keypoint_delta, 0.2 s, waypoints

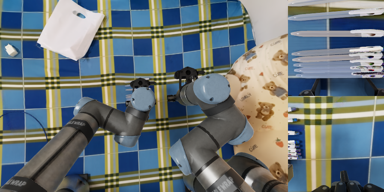R 188 630 55, 1 100 0, 100 -1 9, 0. L 17 727 35, -1 100 -1, 100 1 6, 72. Camera 734, 5 99 10, 100 -5 0

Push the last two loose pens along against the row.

R500500500504500501495500500 L497500526495500499504500500
